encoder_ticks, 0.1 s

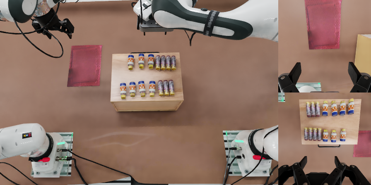R joints 23 23 33 -79 -15 99 -123, 454 -30 359, 0 -1 -100, 1 100 -1, 88. L joints 12 -18 -26 -124 -8 107 -10, 445 385 361, 0 1 -100, -2 -100 -1, 88. Camera -50 27 1046, 32 2 -95, -1 -100 -3
2311,2310,2425,1149,1873,3170,650,88,2189,1839,1752,633,1954,3264,1933,88

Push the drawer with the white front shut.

2318,2327,2419,1175,1875,3168,640,88,2189,1839,1752,633,1954,3264,1933,88
